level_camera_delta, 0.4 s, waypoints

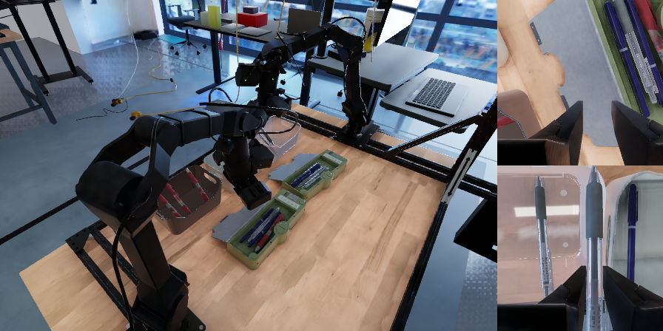R 42 492 808, -12 99 -4, -64 -11 -76, 10. L -14 489 482, 10 98 16, 49 9 -87, 18. Camera 629, 0 64 77, 100 0 0

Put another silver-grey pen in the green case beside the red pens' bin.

R501496448490524501490 L460498532500535510499
